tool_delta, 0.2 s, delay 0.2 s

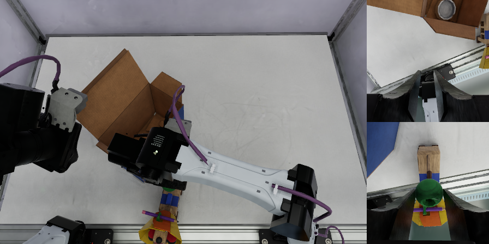R -42 692 167, 8 96 28, 98 -2 -21, 42. L -252 575 194, 20 87 45, 91 1 -42, 20. Camera 869, -1 91 42, 100 1 0

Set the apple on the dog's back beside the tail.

R499500509501499500490 L500500500500500500499
